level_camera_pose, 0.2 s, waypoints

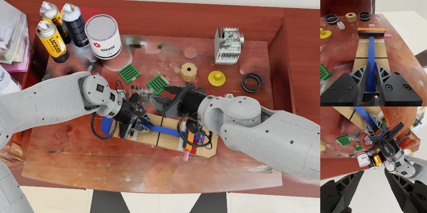R -4 722 335, -69 50 52, -71 -38 -59, 60. L -29 901 295, 64 76 -14, -20 -1 -98, 18. Camera 972, 0 93 38, 100 0 0
R499681334431550552429462441060 L493725324564576486480499402018

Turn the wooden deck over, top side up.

R499683335433549556427442464060 L493725324564576486480499402000
